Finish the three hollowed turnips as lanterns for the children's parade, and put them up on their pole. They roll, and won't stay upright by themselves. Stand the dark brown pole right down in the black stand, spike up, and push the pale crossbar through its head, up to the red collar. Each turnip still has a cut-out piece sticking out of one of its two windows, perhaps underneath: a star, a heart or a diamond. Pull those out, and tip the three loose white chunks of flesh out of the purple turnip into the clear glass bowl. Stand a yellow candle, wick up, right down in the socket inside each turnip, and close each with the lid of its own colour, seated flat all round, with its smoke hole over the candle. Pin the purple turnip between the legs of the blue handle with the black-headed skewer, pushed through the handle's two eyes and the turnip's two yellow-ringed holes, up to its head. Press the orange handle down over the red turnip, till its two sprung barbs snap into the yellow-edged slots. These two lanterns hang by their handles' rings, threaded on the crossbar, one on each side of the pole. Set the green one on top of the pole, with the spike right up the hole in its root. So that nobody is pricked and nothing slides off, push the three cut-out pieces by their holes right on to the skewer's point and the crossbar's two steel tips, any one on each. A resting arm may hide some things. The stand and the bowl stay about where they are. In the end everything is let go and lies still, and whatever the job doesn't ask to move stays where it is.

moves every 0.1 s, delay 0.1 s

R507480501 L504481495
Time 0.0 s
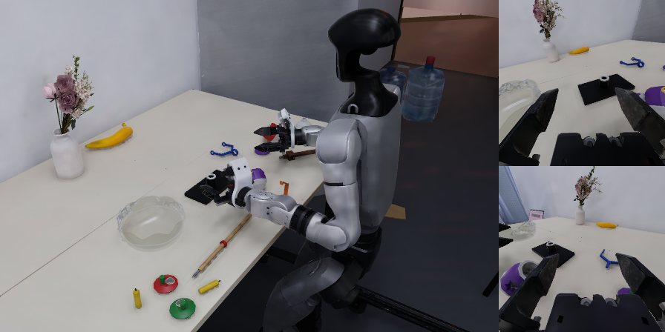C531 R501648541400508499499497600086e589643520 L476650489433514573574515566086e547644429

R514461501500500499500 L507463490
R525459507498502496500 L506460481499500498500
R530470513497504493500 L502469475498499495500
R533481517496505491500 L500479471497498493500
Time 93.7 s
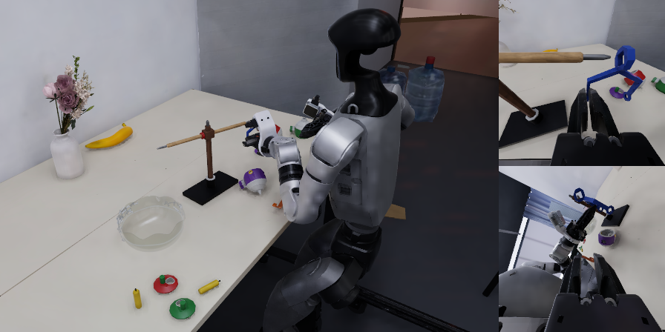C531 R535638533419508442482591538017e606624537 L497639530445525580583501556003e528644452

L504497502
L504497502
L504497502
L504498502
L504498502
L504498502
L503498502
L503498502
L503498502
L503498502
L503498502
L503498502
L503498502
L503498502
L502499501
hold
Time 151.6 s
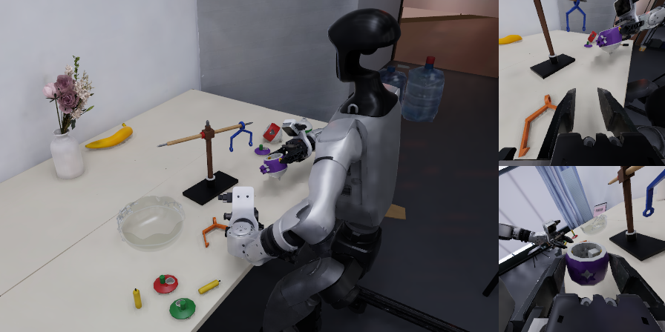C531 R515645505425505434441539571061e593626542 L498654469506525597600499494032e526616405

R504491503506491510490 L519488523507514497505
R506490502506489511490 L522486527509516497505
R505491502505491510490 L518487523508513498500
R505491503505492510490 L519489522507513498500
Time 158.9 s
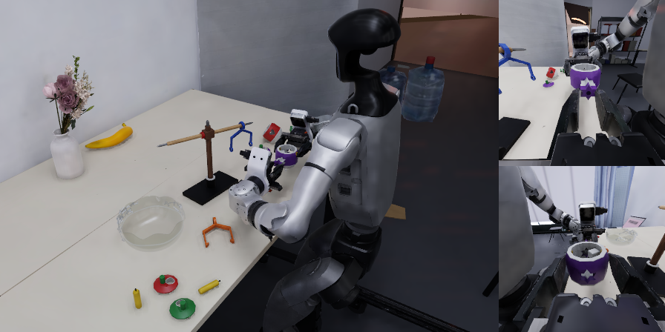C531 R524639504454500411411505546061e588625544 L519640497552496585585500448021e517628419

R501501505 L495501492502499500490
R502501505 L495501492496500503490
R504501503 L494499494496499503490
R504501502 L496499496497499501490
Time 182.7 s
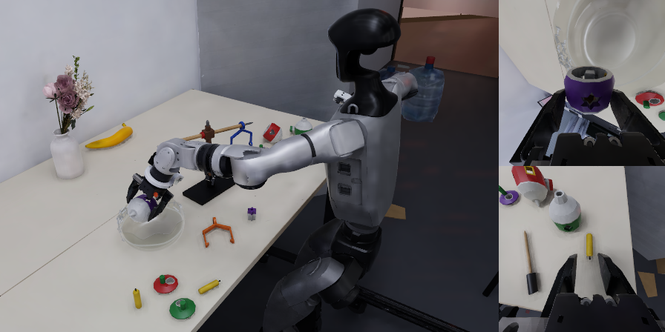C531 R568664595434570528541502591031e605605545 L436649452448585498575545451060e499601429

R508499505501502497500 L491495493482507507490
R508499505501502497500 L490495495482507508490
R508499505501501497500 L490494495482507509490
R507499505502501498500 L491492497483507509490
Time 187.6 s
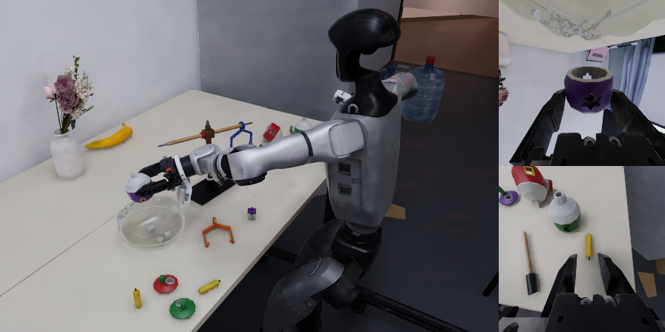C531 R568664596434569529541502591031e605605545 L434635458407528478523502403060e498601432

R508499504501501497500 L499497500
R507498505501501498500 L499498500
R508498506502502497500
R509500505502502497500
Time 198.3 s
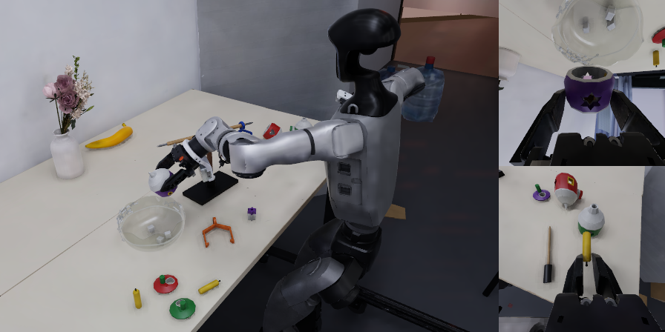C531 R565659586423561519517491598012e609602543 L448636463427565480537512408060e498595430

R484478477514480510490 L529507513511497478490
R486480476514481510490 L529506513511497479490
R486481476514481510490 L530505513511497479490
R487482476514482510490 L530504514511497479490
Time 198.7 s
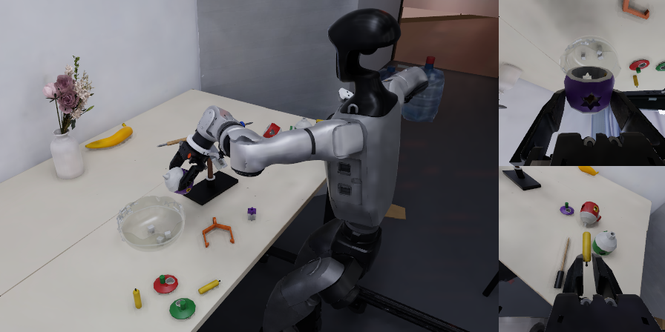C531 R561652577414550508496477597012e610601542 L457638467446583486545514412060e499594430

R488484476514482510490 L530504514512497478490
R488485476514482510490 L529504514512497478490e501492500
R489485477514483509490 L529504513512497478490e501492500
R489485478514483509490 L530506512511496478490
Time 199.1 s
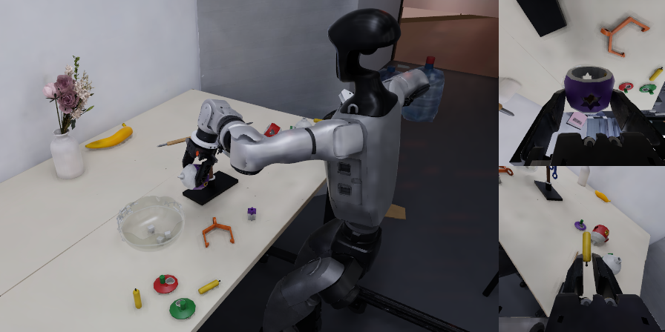C531 R557647569408540496479460589012e611603541 L466638471467595497552515416060e499593430

R489486478514483509490 L531508511510496477490
R489486478515484510490 L530505512511496478490
R490487478515484509490 L530504513512496478490
R489487477515484509490 L530503513512496478490
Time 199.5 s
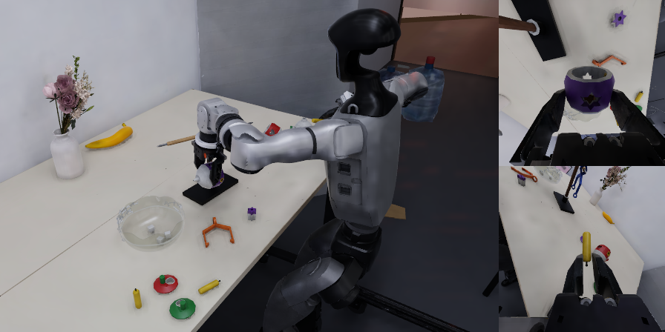C531 R553643561407532483467444576012e611604541 L476640475492599508560511421060e499592429

R488487478515484510490 L529502514512497478490
R488488477515483510490e502513496 L529501514512496478490
R488487477515483510490e502515495 L530501514512497478490
R488487478515484510490 L530501514513497478490e502501496
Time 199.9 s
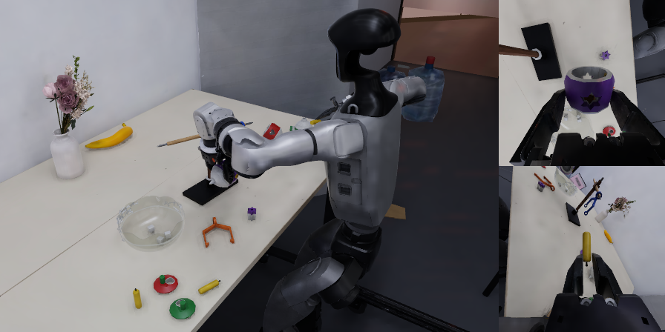C531 R549640553408526470461428558012e610607541 L485641479515597521567505426060e500594428

R488486478516484510490 L530500514513497479490e502502496
R488487478516484510490 L531501513512496478490
R488487478516484510490 L532502513512496477490
R488487478516485510490 L531498514513497478490
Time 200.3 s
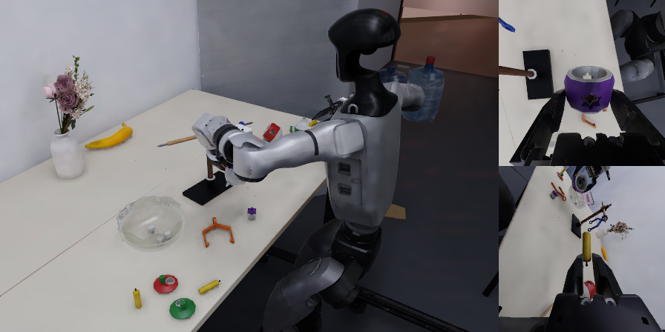C531 R545637545412523458460415536012e610612540 L494642482536587535572498431060e500595426

R488488478516485510490 L530497515513497478490
R488488478516485510490 L530496515513497478490
R488488478516485511490 L530497515514497478490
R489490477516485511490 L530496515514497478490
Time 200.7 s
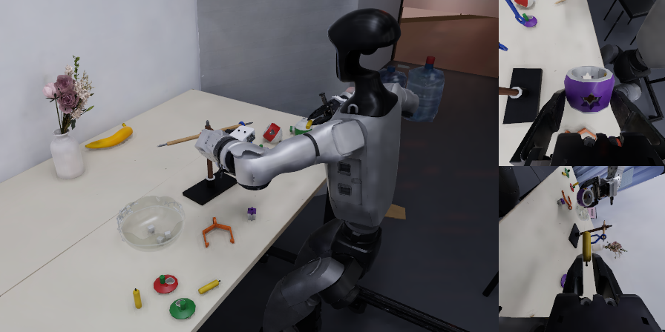C531 R541633538419523447466407512012e607616541 L503643486553571548574489434060e501599425

R489490477517485511490 L530495515514497478490
R489490478517485510490 L530494515514496479490
R488490478517486510490 L530494514514496478490
R488490478516486510490 L530494514514496478490
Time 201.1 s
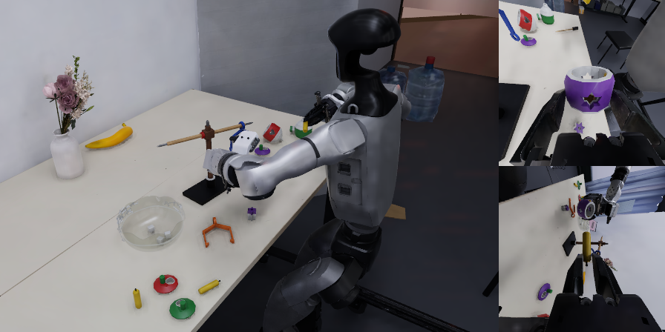C531 R537631531426525437477403488012e603620541 L512643490564549559575480437060e502604424

R488490478516486511490 L529493514515496478490
R489491478517486511490 L519494510510498485490
R489492477517487510490 L511493505506499492490
R489493477517487510490 L504495502503500497490
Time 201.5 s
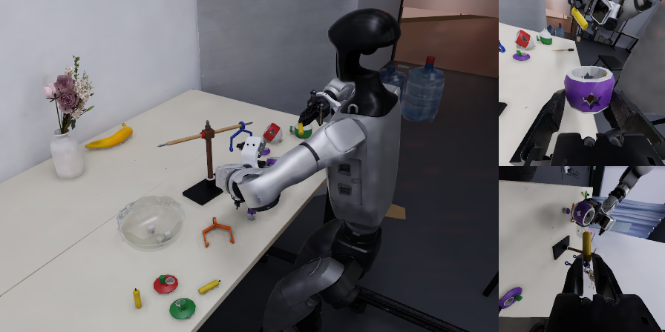C531 R533628524433530432493406466012e596622543 L519643494569529566572473437060e503610424

R488492477517487510490 L504495501502500497490
R487493477517488511490 L505496501502501497490
R488493477517488510490 L505496501502501497490
R487493477517488511490 L505496501502501497490
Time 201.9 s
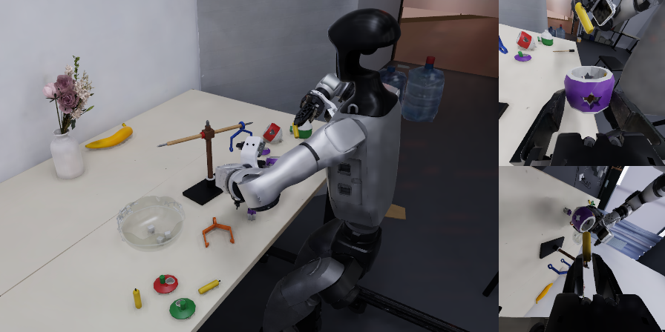C531 R528626517440537429510416447012e589623545 L519643494568529567573474437060e503610424

R487493478517489510490 L505496501502500497490
R487494478517489511490e479493506 L505496501502500497490
R488494478517490511490e480490506 L505496501502500497490
R487494478518490511490 L505496501502501497490
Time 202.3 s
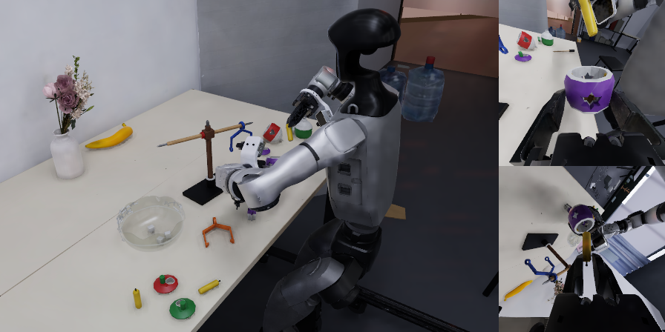C531 R523624510444545431528431433012e581621547 L519643494568529567573474437060e503610424

R487493478517490511490 L505496501502501497490
R488494479516491511490 L504497500502501497490
R490496482514493509490 L504497500502500497490
R491496485512495508490 L503497501
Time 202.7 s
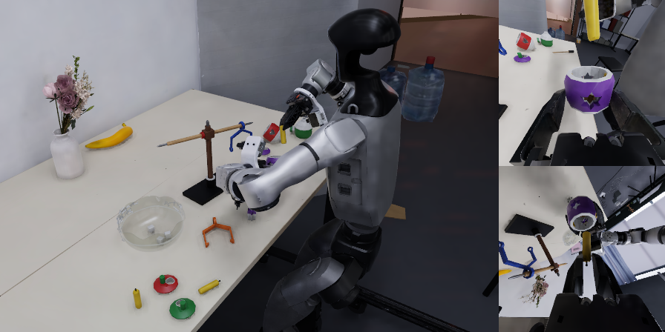C531 R519622503445552435544451425012e573618548 L519642494569527567573474436060e503610424

R494497490507497505490 L503498501
R496500492504497504490 L503497501
R497502492503498503490e498498500 L503497501
R498502491503497503490e498497501 L503497500
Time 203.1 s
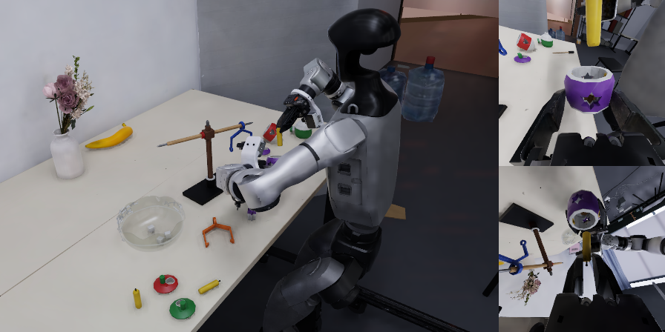C531 R517622501444555437549460422012e569617548 L519642494569527568573473437060e503610424

R498502491503498504490 L503498500
R497502491503498504490 L503498500
R497501491502498504490 L503498500
R498500495502498502490 L503498500
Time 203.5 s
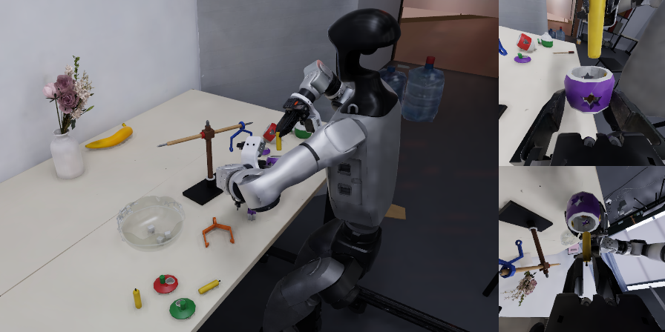C531 R516624498444556439551464422012e569617548 L519642494569527568573474437060e503610424

R498498496 L503498500
R499497498 L503498501
R499497498 L503498501
R499497498 L502499500
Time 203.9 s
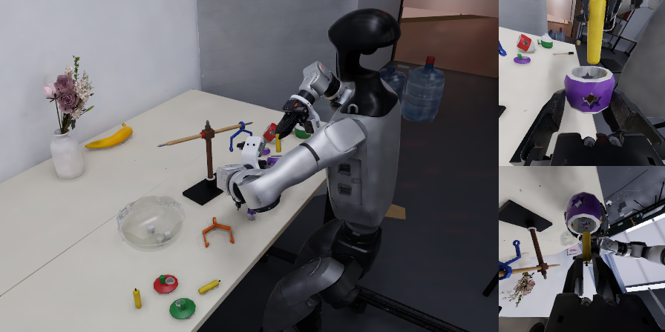C531 R516624498444556439552466422012e568617548 L520642494569526568572473437060e503611423

R499497498
R499497498
R499497498
R499497498
R499497498
R499497498
R499497499
R500498499
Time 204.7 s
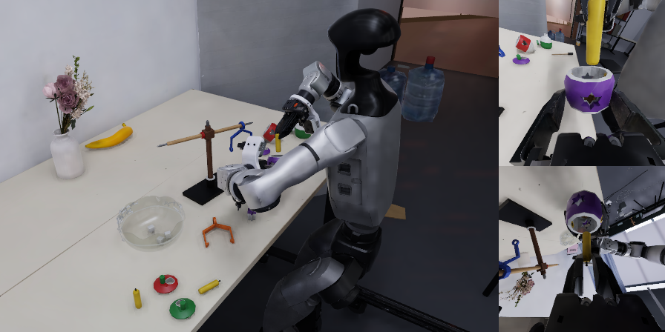C531 R516624497444556439552466422012e568617548 L520642494569525568572473436060e503611423

hold
hold
R499502498498500502490
R499506497497500504490
R499510496497500504490
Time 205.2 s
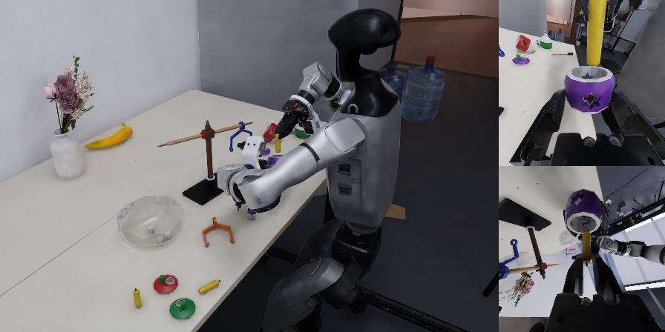C531 R516625497444554438553465422012e568619547 L520642494569525568572473436060e503611423

R498510497499501504490
R499510497500501503490
R500510497e507506498
R500509497e507502500
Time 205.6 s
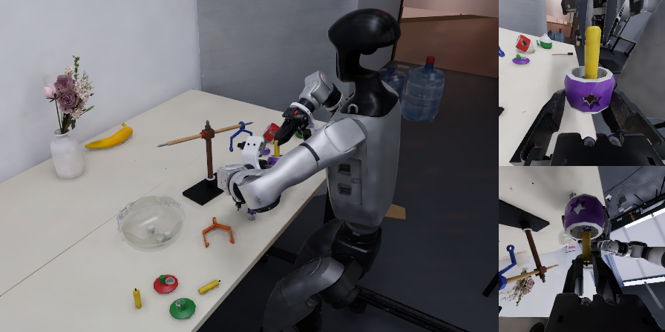C531 R515628495442551437553465423012e569625543 L520642494569525568572473436060e503611423

R500508496
R500507494
R501508494
R501507495
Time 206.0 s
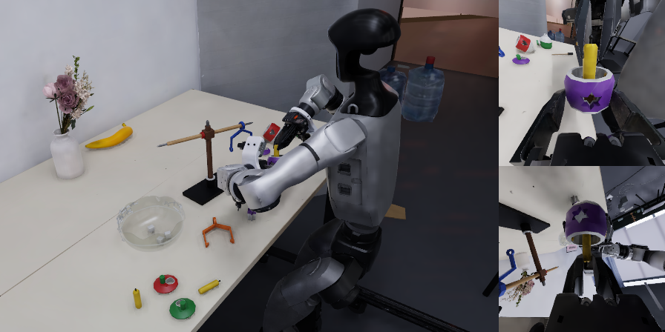C531 R515631495441551437553466422012e571626543 L520642494569525568572473436060e503611423

R502505497e504500501
R502503498e503498503
R501501498
R501500497
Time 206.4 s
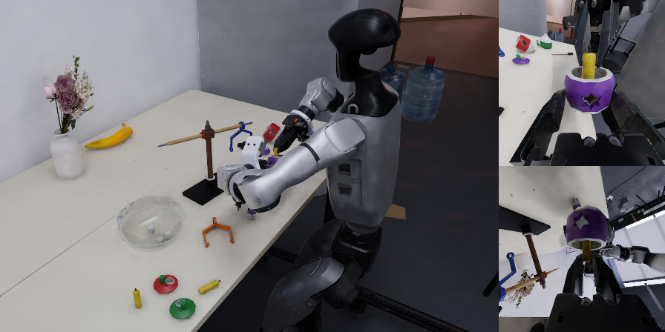C531 R515633494441551438553466422012e571627543 L520642494569525568572473436060e503611423

R501500498
R501500498
R501500498
R501500498
R501500498
R501500498
R501500498
R501500498
R501500498
R501500498
R501500498
R501499498
hold
R501501499
R502502498
R502502498
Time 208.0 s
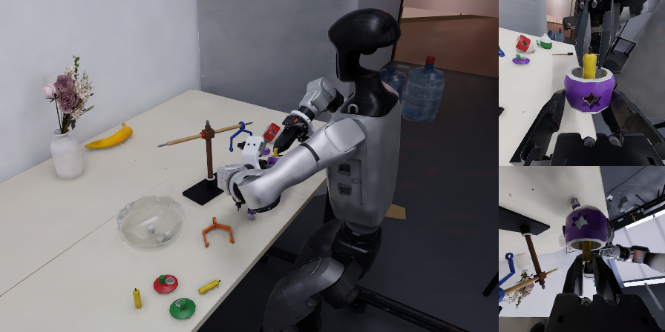C531 R515633494441551437553466422012e571627543 L520642494569525568572473436060e503611423

R502502498
R501502498
R501503498
R501503498
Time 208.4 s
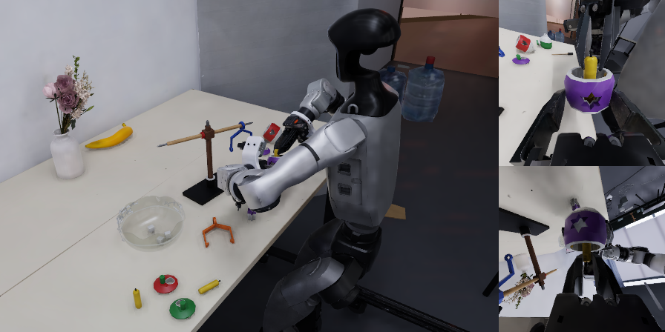C531 R515633493441551437553466422012e572627542 L520642494569525568572473436060e503611423

R502503498e503498502
R502503498e503497503
R501502498
R501502498
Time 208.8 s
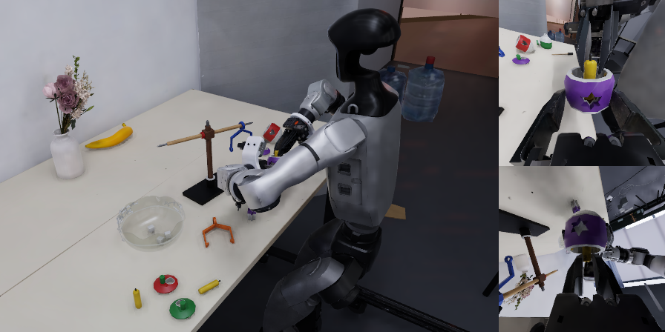C531 R516634493441551437553466422012e572627543 L520642494569525568572473436060e503611423

R501503498
R501504498
R501505497
R501506496
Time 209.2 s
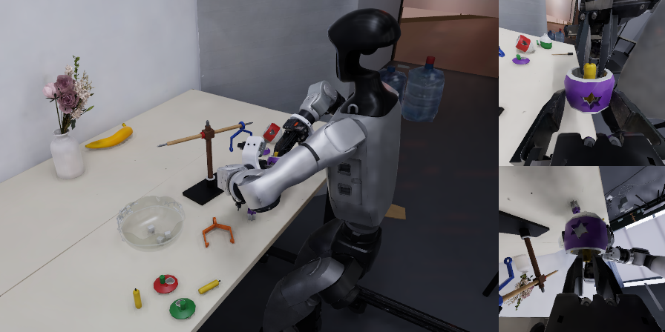C531 R515635493441551437553466422012e573628542 L520642494569525568572473436060e503611423

R501507496499499499490
R501505497
R501503498
R502502499
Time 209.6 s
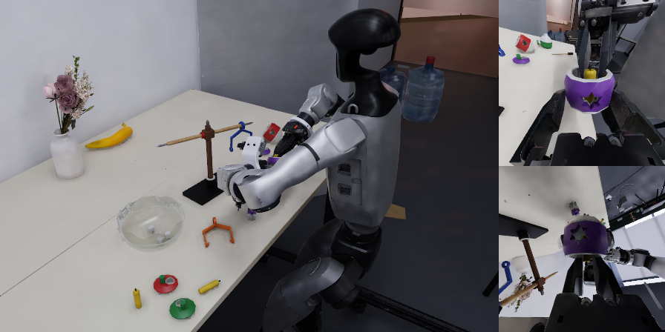C531 R515636492441550437553465423012e573629541 L520642494569525568572473436060e503611423

R502502499
R502502499
R502502499
R502502499
R502502499
R502502499
R502502499
R502502499
R502502499
R501502499
R501502499
hold
R500500500
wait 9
R500500500500500500514
R500500500500500501505
hold
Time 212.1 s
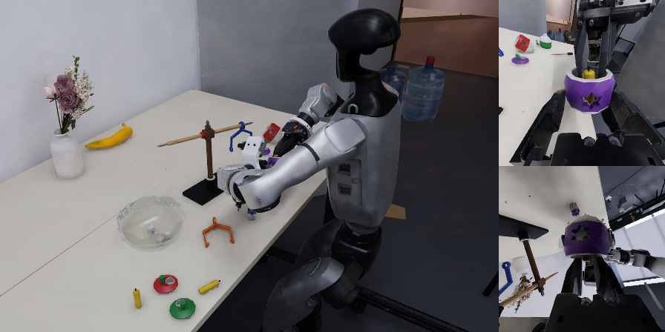C531 R515636492441551437553465423017e573629541 L520642494570525567572473436060e503611423

hold
hold
hold
hold
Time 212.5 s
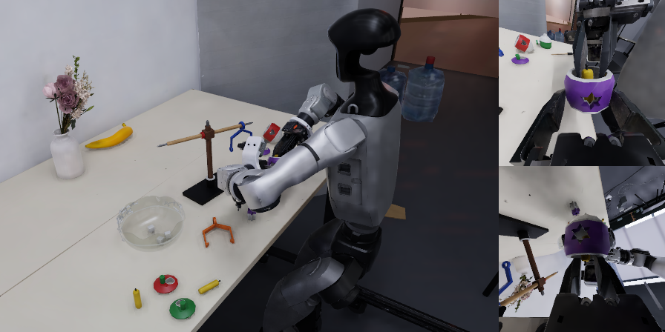C531 R515636492441550437553465423017e573629542 L520642494570525567572473436060e503611423

R501488504499500499500
R501476509498500499500
R503469509490497499500
R502469507482496500500 L501502499
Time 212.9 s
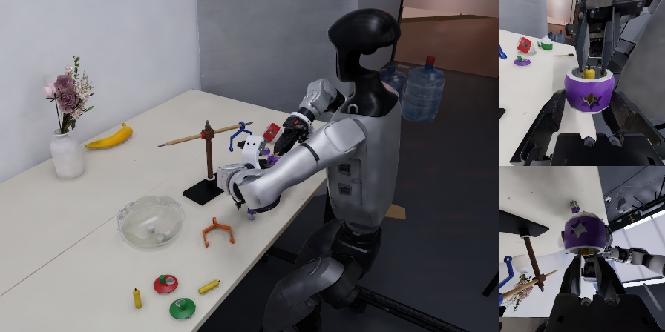C531 R516633494443551435554464424017e573626543 L520641495569524568572474436060e503611424

R503472506477495501500 L500502499
R503474507477495501500 L500502499
R501473509478495501500e507500501 L500502499
R501472510478495501500e506496503 L501502499
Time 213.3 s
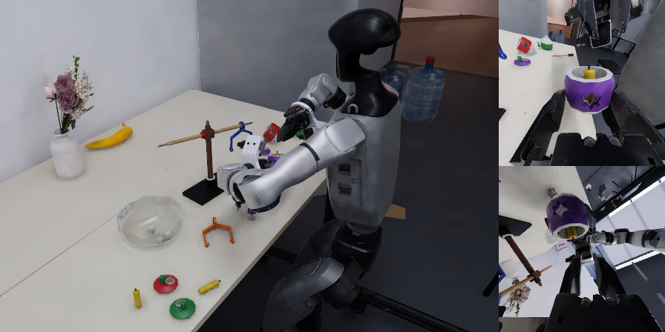C531 R518624495449532420559445440017e575626544 L520641495569524568572474436060e503611424

R501471511477496501500 L501502498
R500469511476496502500 L500502499
R501468513477496502500 L500502499
R502467514477496501500 L500502499
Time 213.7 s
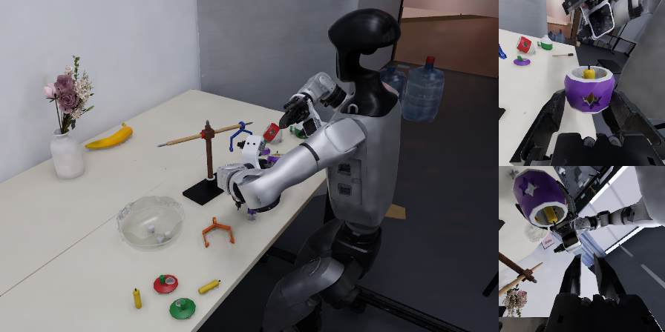C531 R520615497455509411562432462017e576626544 L520641495569524568572473436060e503611424

R502466515477496501500e501493505 L500502499
R503463516476495501500e501492506 L500502499
R501463518476496501500 L500502499
R501462519475496501500 L500502499
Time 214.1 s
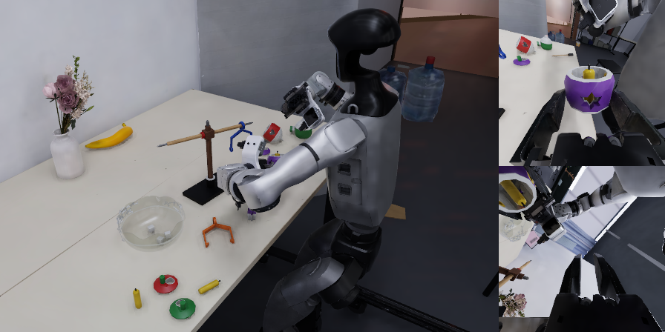C531 R521605502461486409563424485017e576625545 L520641495569524568572473436060e503611424

R501463521475496501500 L500502499
R501463523476496501500
R501464524476496501504
R501465526476497501500
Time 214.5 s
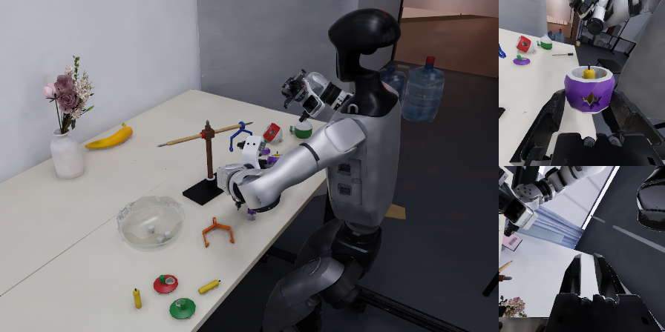C531 R521593508465461415562423510018e575624546 L520642494569525568572473436060e503611424

R500466528475497500500
R499466530475497500500e499490506
R498467532475498500500e499489506
R496469534475499499500
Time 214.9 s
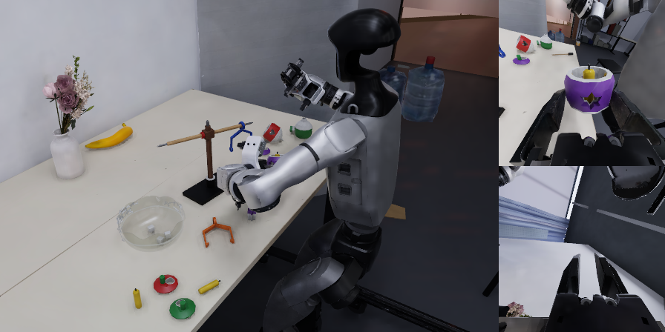C531 R521583517468439428560428534021e574622546 L520642494569525568572473436060e503611424

R496471535475499499500
R495472537475500499500
R494475538476501499500
R494477538476501498500
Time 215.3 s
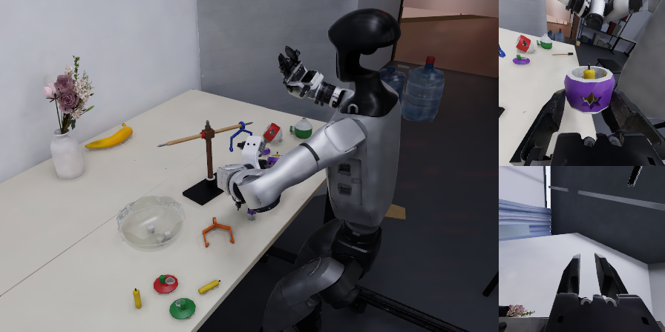C531 R520575528468421447557439555021e573620548 L520642494569525568572473436060e503611424

R493480539476501498500
R493482540476501497500
R492486540476502497500
R492488540476502496500
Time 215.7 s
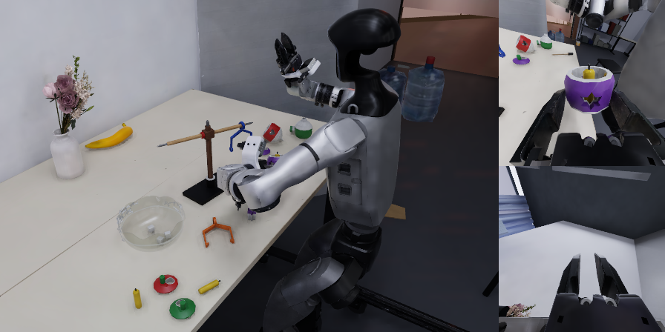C531 R517569540464411471555455570021e573619548 L520642494569525568572473436060e503611424

R491492540476503496505
R491495539477502496505
R491499538477503495500
R491502538477503494500
